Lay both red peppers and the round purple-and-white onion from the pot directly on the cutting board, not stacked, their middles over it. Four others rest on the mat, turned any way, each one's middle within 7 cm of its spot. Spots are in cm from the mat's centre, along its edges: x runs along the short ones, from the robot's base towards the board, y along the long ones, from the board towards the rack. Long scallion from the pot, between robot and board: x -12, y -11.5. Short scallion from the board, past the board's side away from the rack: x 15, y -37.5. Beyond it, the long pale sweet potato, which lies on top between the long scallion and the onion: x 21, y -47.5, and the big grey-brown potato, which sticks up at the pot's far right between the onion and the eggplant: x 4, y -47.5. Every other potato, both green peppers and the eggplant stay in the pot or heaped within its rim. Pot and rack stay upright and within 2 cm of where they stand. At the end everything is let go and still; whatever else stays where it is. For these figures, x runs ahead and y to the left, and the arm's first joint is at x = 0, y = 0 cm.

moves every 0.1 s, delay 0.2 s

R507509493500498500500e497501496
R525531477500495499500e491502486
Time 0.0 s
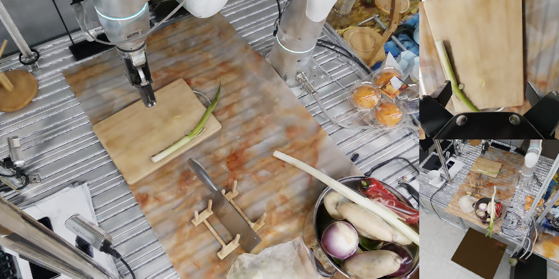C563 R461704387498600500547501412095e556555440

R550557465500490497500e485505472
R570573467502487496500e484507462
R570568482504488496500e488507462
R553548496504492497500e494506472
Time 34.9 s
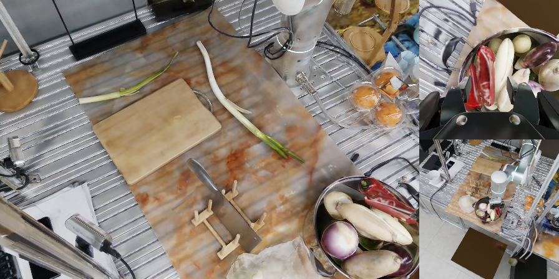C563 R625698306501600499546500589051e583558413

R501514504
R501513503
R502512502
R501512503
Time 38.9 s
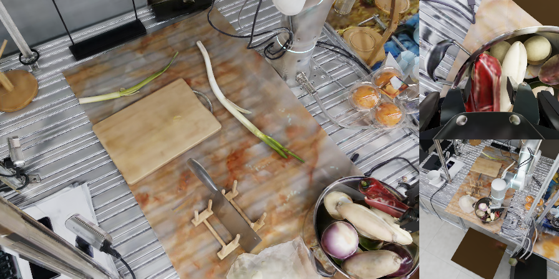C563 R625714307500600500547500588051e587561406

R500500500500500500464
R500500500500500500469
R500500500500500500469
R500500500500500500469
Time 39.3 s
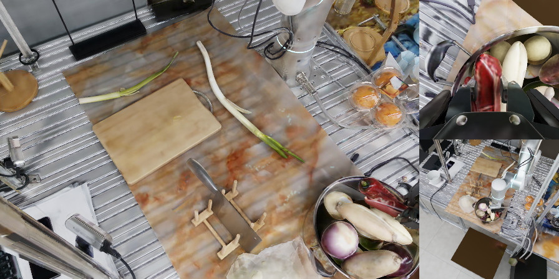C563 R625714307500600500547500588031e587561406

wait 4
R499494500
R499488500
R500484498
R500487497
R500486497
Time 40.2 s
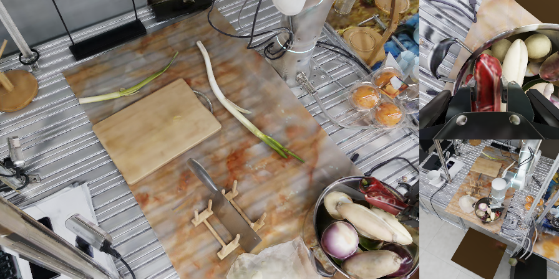C563 R625711308500600501547499588030e586560407

R499485498
R500482497
R500481496
R499484496
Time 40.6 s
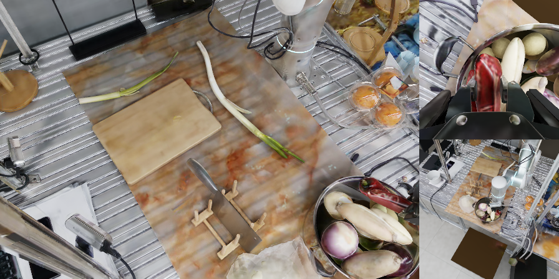C563 R625707308500600501547499588030e585559409

R499484496
R499483497
R499481497
R499485496
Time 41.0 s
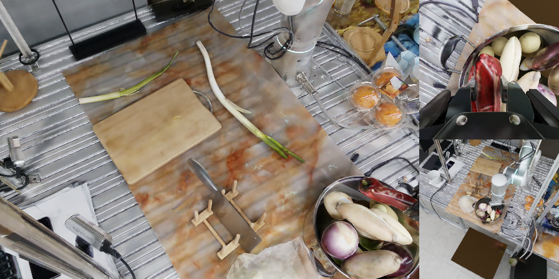C563 R624701308500600501547499588030e583558412

R499486496
R498486497
R499489497
R499493496
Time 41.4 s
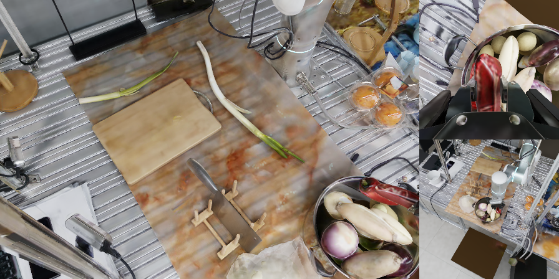C563 R624696308500600501547499588030e582558414

R498497498
R498498498
R498498498
R499499498
R499499499
R499499499
R499499499
R499499499
R499499499
R499499499
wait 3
R495500497e499500499
R481502492500501501490e497501498
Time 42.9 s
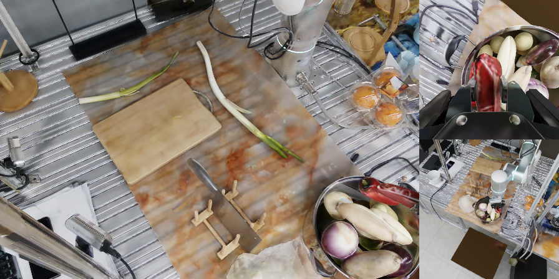C563 R624695308500600500547500588030e581557414

R461505486500503501490e494501495
R439509482500505500490e489502493
R418512480500507500490e485502492
R400515482501508500490e481503490
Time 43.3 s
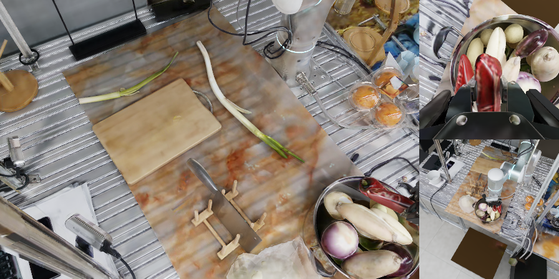C563 R612695302500600499548501587030e579558413

R386516488501509500490e478503490
R374517496501511500490e474503492
R365518508501512500490e471504494
R360520522501512500490e468504496
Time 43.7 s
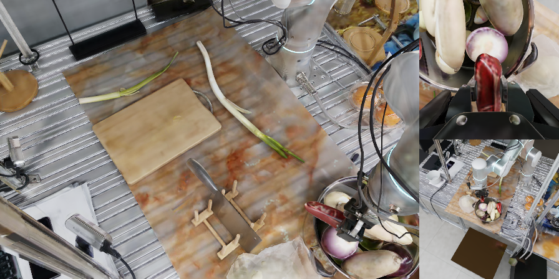C563 R569700297500600499556501583030e570559411

R360520536501512500490e466504500
R363520550501512500490e465504503
R370519562501512500490e465504507
R380519572501512500490e466504510
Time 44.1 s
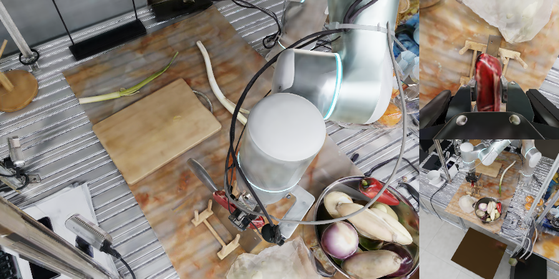C563 R515706308500600499566501575030e558560411

R393518579501511499490e468504512
R408517581501510499490e471504514
R422515579501510500490e474504515
R438514573501509500490e478503515
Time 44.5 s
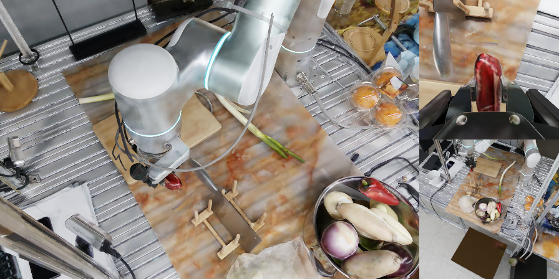C563 R471711337500600499575501566030e546561415

R455512561501506499490e483503512
R470510546500504499490e487502509
R483506528500503499490e493501506
R494504512e497501502
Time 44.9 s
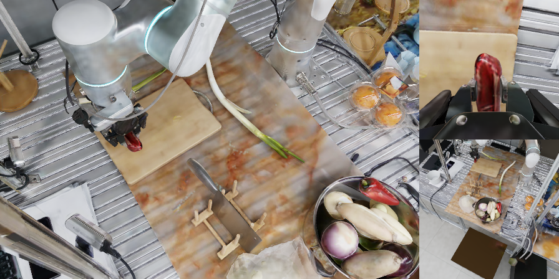C563 R451715362500600500580500560030e540562420

R501503502
R502502499
R502502499
R502502499
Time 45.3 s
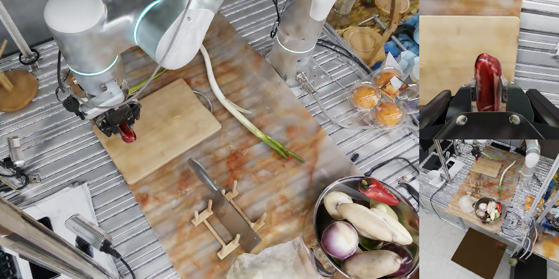C563 R450716365500600500581500558030e538562421

R502502499
R501502499
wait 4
R501505499
R501512499
R502517501
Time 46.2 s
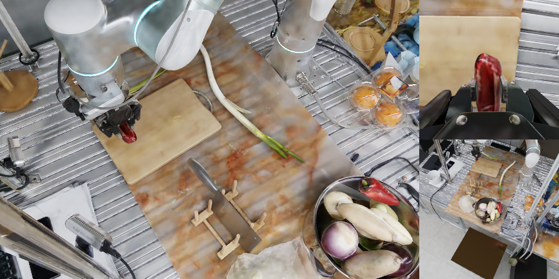C563 R449716364500600500581500559030e537563421

R503518502
R503511502
R502511502
R501513501
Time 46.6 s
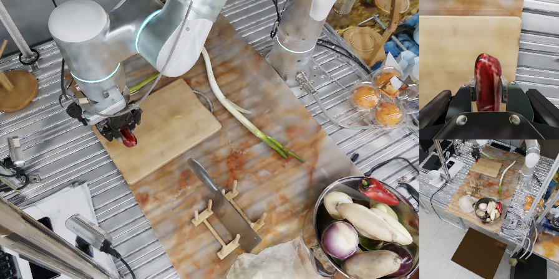C563 R450722365500600500581500559030e535564419

R502517502
R503518503
R502517502
R502514502
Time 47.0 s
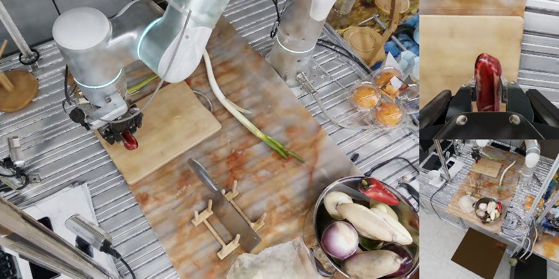C563 R449727364500600500581500559030e533566417

R502514502
R501515503
R502517503
R502514503
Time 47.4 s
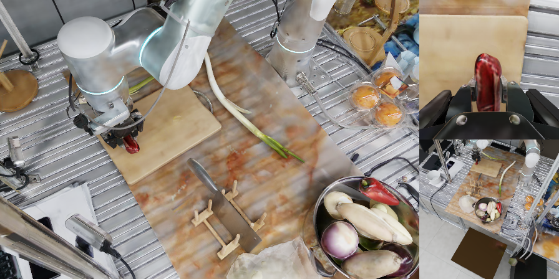C563 R449732364500600500581500559030e531568414

R502512503
R500511502
R501511503
R501510503
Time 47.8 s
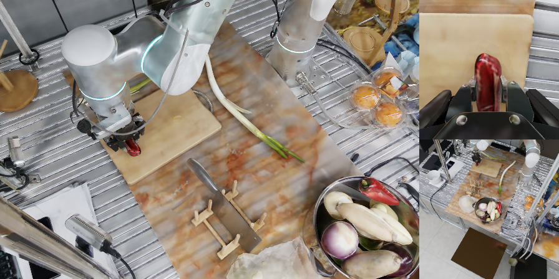C563 R450737364500600500581500559030e529570412

R501508502
R501508502
R500505502500500500525
R501503502500500500525
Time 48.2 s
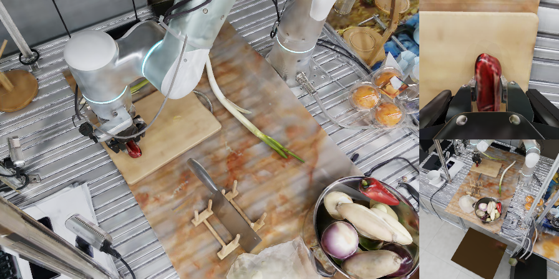C563 R450740364500600500581500559029e528571411

R500501502500501500525
R500501502501501500519
R500500502501500500506
hold
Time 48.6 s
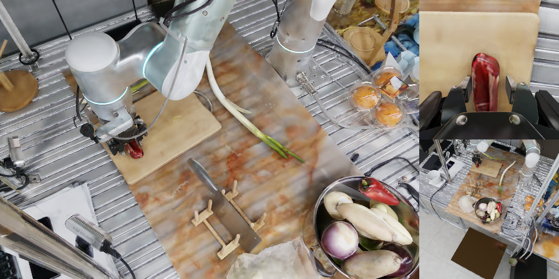C563 R450740364500600500581500558055e527571411

hold
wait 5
R500494500
R500488500
R499483499
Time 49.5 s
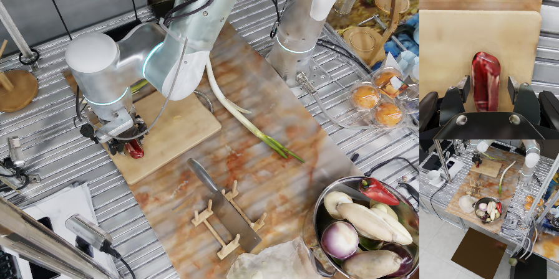C563 R450740365501600501581499559054e528571411

R498482498
R498489498
R498489498
R500487500
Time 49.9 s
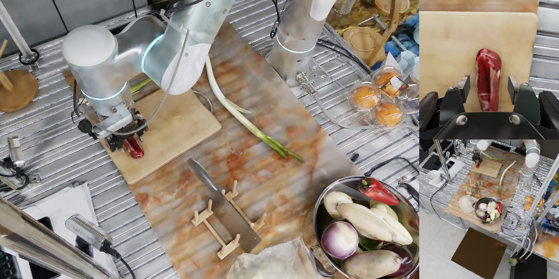C563 R450735365500600501581500559054e530569413

R499483499
R498482498
R498486498
R498486498
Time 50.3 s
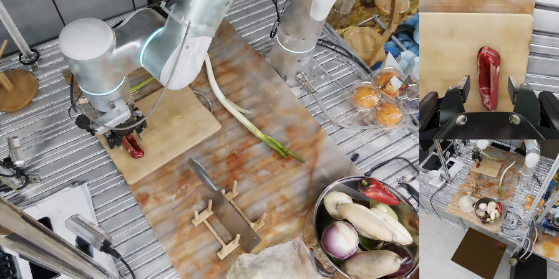C563 R450730365501600501581499559054e532567415

R499485499
R499487498
R498492498
R499498500
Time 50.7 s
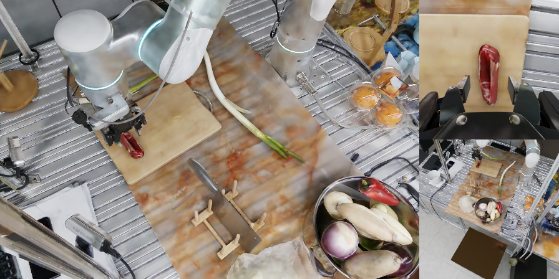C563 R450725365500600501581499559054e534565417

hold
hold
R504499495e502499500
R516496481500499499500e506498497
R534492461500497498500e513497492
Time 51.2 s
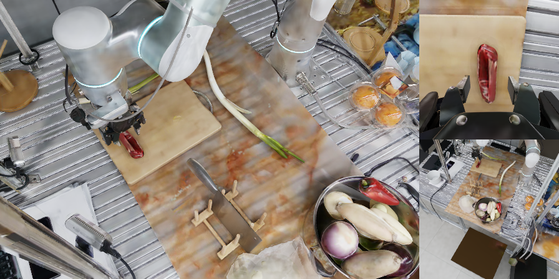C563 R450724365500600501581500558054e536565417

R554487440499495497500e520495488
R572483427499493497500e526494487
R590480423500492497500e531494487
R609478423501490496500e534493488
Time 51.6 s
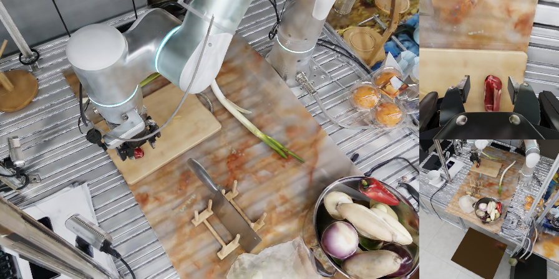C563 R469721346504600501579496561054e542564413

R625476429502488495500e537493490
R635474439502488495500e538493494
R643472452503488496500e538493498
R645472469504487496500e536493502
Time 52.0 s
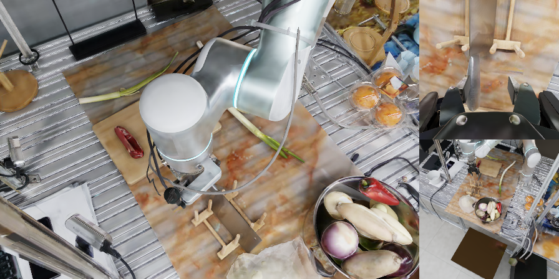C563 R515713320511599506571488569054e555561409

R643473484504487496500e533494505
R635473498504488497500e530494509
R622475511504488498500e526495511
R606478518503489499500e521495511
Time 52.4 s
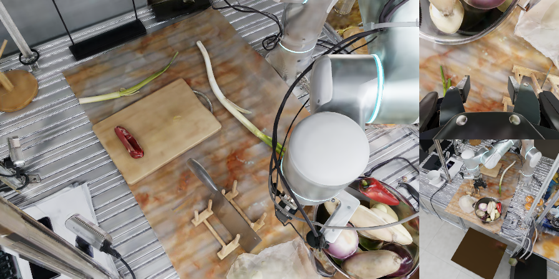C563 R569703313514598516560479577054e567559410

R585482521503491499500e516496510
R563486520502493499500e511497508
R537491512501496499500e506498505
R516495505e502499503
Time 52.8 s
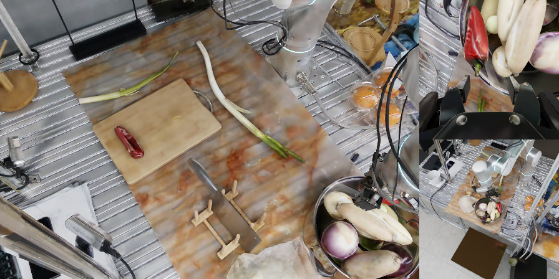C563 R603696321513597522550475583054e574558413

R504498501
hold
hold
hold
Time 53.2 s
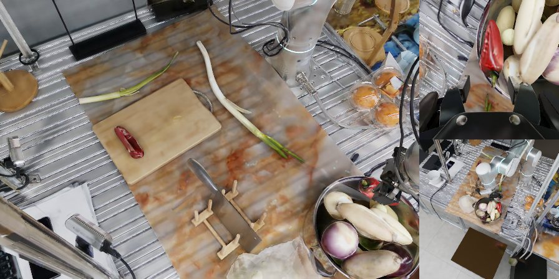C563 R607695322513597522549474583054e575557414

R502506500
R502512500
R501517502
R501519505
R501513504
R502513504
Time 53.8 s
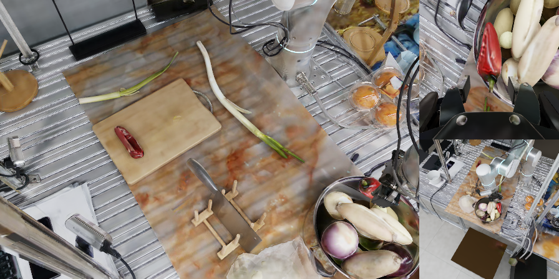C563 R608699321513597521549475583054e576558412

R503514503
R502515505501500500500
R502515506
R502513505
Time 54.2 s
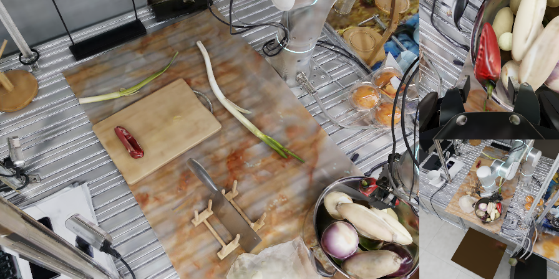C563 R608704322514597522549474583054e577558411

R502512505
R502510504
R501509504
R502509504
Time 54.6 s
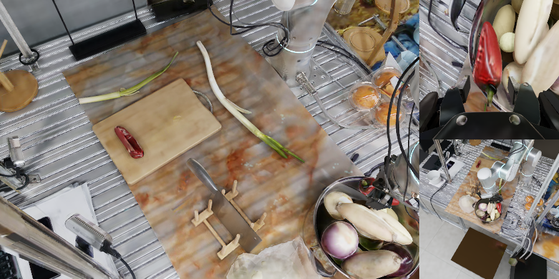C563 R609707322514597522550474583054e577559409

R502509504
R502509504
R501508504
R501507504
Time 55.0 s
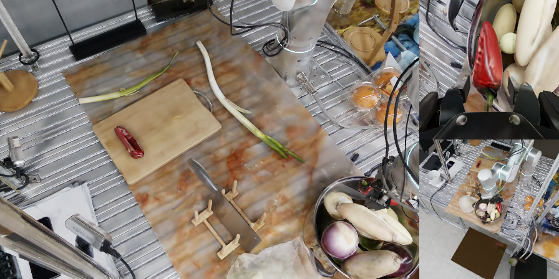C563 R609710323514597522550474583054e578559408

R501506503
R502505503
R502505503
R502505503
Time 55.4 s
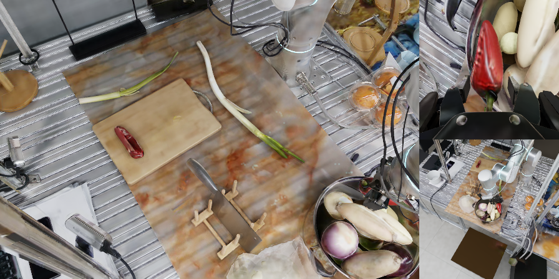C563 R609711323513597522550474583054e578559408

R501506503
R501506503
R501506503
R501504503
